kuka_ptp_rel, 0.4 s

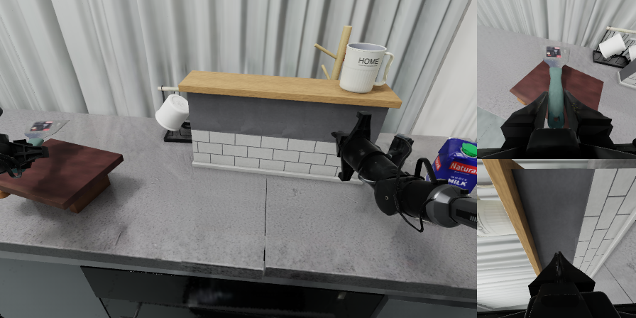R joints 10 89 -52 -4 -29 97, 463 -180 196, 96 28 -4, -4 1 -100, 0. L joints 44 67 -56 -41 38 45, 290 479 187, 78 26 -58, 34 -94 3, 27. Camera -103 -1 503, 81 8 -58, 11 -99 2

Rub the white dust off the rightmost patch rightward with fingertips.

R: PTP_REL {A1 -0.13, A2 0.07, A3 -0.03, A4 -0.27, A5 -0.02, A6 0.22}
L: PTP_REL {A1 -0.02, A2 0.00, A3 -0.04, A4 0.22, A5 0.01, A6 -0.34}
L: GRIP(16.0)
